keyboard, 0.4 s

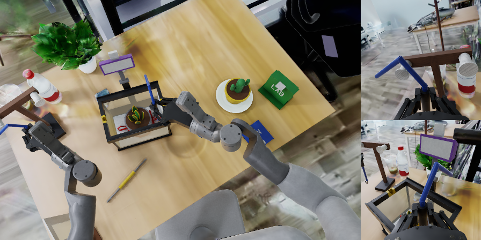R -80 757 298, -86 19 47, 48 -1 88, 16. L -468 782 228, -81 12 57, 58 19 79, 16. Camera 1025, 0 95 31, 100 0 0

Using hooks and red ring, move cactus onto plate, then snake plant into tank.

R> x16 L> a14 f12 s11 k1 q4 x16
